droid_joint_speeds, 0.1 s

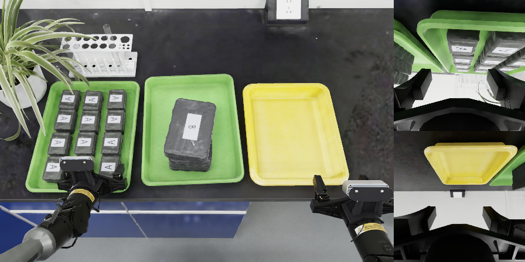R joints -1 33 -19 7 19 -8, 227 -296 208, 89 2 -46, -2 100 0, 85. L joints -13 76 -15 -27 -17 15, 293 262 94, 78 -4 -62, 0 100 -6, 84. Camera -25 6 896, 48 1 -88, 2 -100 -1

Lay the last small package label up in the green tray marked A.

[0.00, 0.00, 0.00, 0.00, 0.00, 0.00, 0.01, 0.13, -0.47, -0.02, 0.17, 0.38, -0.05, 0.01]
